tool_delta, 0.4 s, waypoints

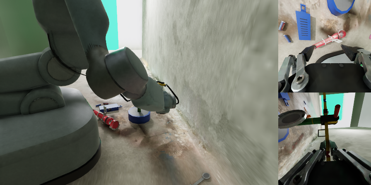R 70 277 882, -9 0 100, 0 -100 0, 12. L -256 362 961, 15 95 -27, 46 -31 -83, 87. Camera 558, 0 36 93, 100 0 0

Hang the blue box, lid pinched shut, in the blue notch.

R495500502500504500488 L496454529514491504501
